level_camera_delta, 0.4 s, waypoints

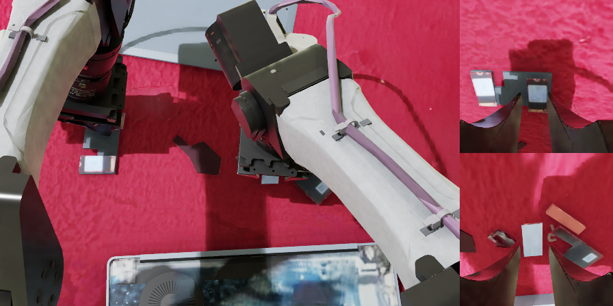R 36 691 237, 3 97 24, 100 0 -10, 31. L -173 687 301, -35 93 -4, 2 5 100, 27. Camera 702, -2 94 35, 100 2 0

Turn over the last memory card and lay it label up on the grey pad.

R502500498499500499501 L500500500500500500501
